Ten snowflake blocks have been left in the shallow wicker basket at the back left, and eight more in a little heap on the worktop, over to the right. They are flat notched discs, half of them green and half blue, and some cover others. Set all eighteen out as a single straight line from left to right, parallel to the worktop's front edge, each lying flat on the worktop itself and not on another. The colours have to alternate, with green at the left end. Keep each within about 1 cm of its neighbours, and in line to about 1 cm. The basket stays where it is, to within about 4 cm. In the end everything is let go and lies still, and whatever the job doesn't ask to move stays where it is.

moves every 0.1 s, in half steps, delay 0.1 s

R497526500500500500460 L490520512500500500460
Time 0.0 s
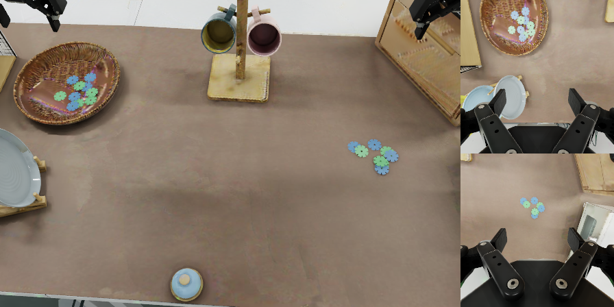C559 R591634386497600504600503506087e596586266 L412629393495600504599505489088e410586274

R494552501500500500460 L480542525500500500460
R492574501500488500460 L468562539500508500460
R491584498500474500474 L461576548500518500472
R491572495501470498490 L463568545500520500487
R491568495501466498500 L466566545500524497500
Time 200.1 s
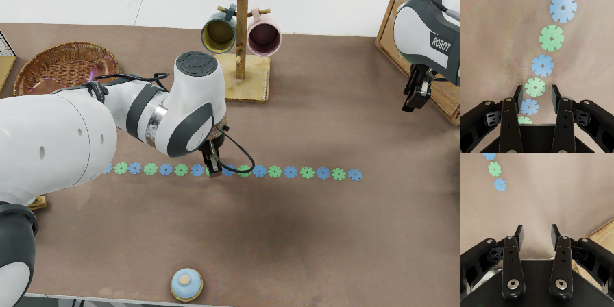C559 R591677386500600500529501596044e596587268 L484712372501600501479499598044e427591281

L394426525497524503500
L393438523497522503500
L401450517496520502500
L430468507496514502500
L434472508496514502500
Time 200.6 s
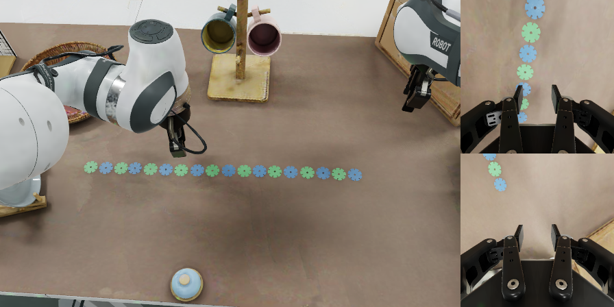C559 R591677386500600500529501596044e596587268 L467701378501600502490498600044e421588277

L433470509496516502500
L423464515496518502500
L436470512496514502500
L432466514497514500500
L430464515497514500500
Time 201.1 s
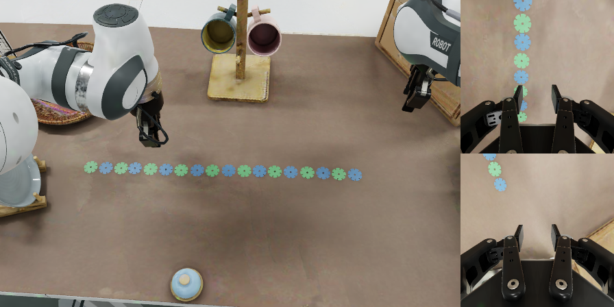C559 R591677386500600500529501596044e596587268 L454696381500600502500498600044e417587274

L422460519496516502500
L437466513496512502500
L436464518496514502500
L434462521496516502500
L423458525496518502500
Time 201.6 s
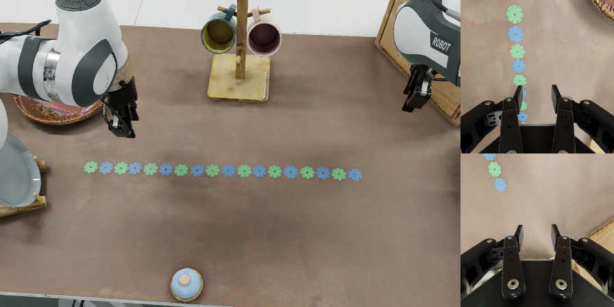C559 R591677386500600500529501596044e596587268 L441690384501600502509498600044e414586272

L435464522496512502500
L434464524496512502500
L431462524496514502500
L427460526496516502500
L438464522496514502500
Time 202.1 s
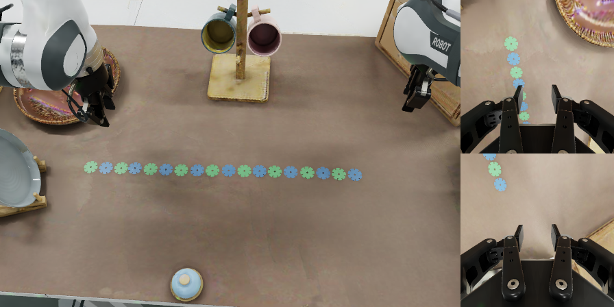C559 R591677386500600500529501596044e596587268 L426684388500600502519498598044e412586272

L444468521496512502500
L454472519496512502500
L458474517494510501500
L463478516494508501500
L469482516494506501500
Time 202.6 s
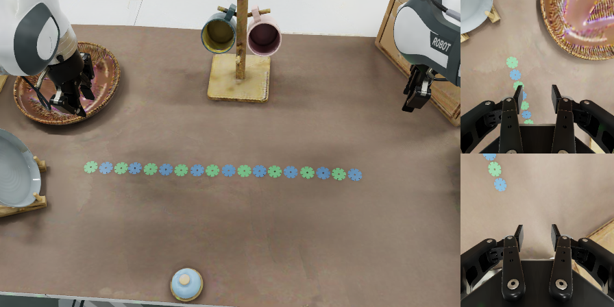C559 R591677386500600500529501596044e596587268 L418679391500600502526498597044e410586272

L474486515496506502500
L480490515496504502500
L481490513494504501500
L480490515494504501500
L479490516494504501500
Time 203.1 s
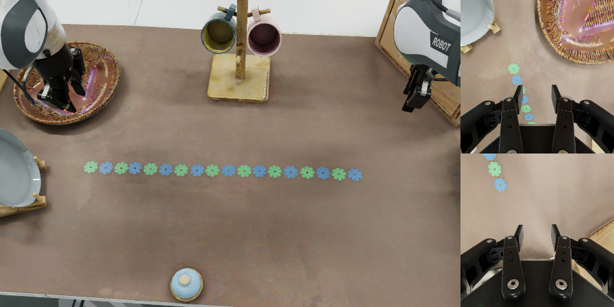C559 R591677386500600500529501596044e596587268 L414677391500600502529498596044e410585272

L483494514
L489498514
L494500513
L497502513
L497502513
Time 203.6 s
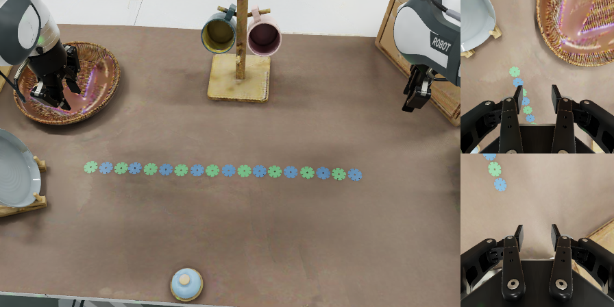C559 R591677386500600500529501596044e596587268 L413676392501600502530498595044e409586273

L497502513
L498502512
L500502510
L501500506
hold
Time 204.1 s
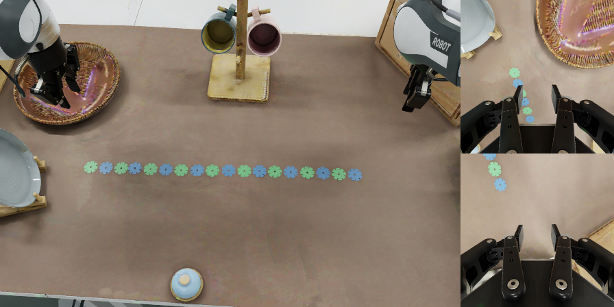C559 R591677386500600500529501596044e596587268 L412677393500600500529500596044e410586275

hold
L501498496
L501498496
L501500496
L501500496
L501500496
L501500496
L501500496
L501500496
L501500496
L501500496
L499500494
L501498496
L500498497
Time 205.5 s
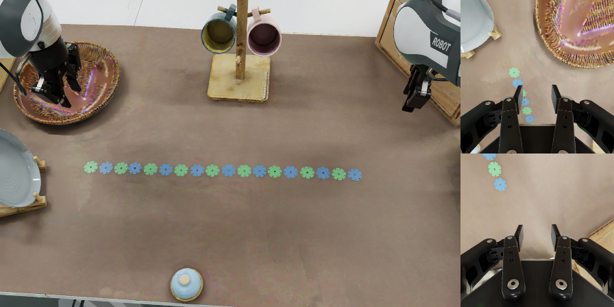C559 R591677386500600500529501596044e596587268 L412676393500600499530501595044e410586275

hold
hold
hold
hold
hold
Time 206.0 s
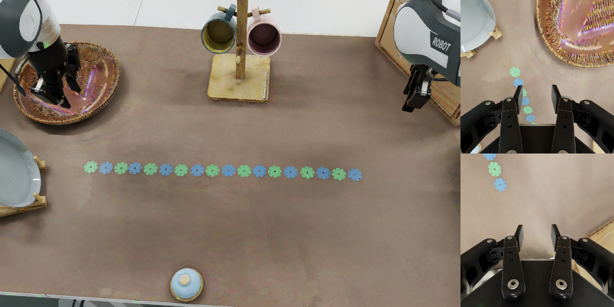C559 R591677386500600500529501596044e596587268 L412676393500600499530500595044e410586275

done
